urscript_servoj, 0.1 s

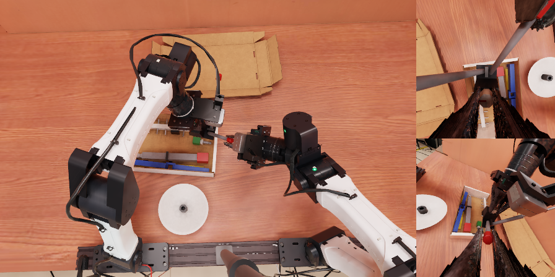R joints 21 69 34 3 -42 -50, 270 -26 189, 36 85 -38, 88 -18 43, 13. L joints -22 111 98 -75 20 82, 331 57 157, -10 -33 -94, -97 24 2, 20. Camera 38 30 885, 33 0 -95, -3 -100 -1
servoj([0.3713, 1.2115, 0.5910, 0.0600, -0.7347, -0.8644]) # right
rq_move(219) # right
servoj([-0.3783, 1.9459, 1.7078, -1.3013, 0.3532, 1.4246]) # left
rq_move(200) # left

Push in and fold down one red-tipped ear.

servoj([0.3322, 1.2679, 0.5241, 0.0855, -0.6830, -0.8982]) # right
rq_move(229) # right
servoj([-0.3583, 1.9392, 1.7056, -1.3147, 0.3708, 1.4538]) # left
rq_move(255) # left
